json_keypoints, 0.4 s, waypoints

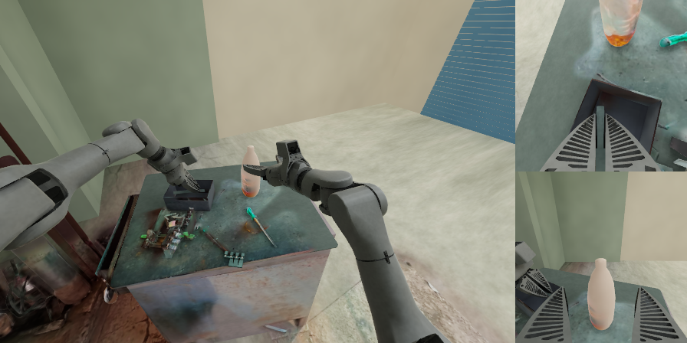R 661 8 220, 83 44 -34, 47 -88 0, 118. L 711 274 56, 33 -31 -89, -91 -34 -21, 13. Base. Camera 54 24 622, 81 0 -59, 0 -100 0
{"right": {"points": [561.3, -45.2, 260.4, 628.9, 68.7, 219.9, 693.6, -53.6, 220.1]}, "left": {"points": [671.9, 311.1, 163.2, 696.1, 268.1, 52.6, 725.9, 279.3, 59.5]}, "base": [0.0, 0.0, 0.000]}

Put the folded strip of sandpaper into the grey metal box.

{"right": {"points": [561.5, -45.1, 260.2, 628.7, 69.6, 219.7, 694.1, -54.2, 219.8]}, "left": {"points": [671.7, 312.9, 140.5, 689.2, 267.3, 28.6, 731.0, 282.9, 38.0]}, "base": [-0.6, -0.4, 0.001]}
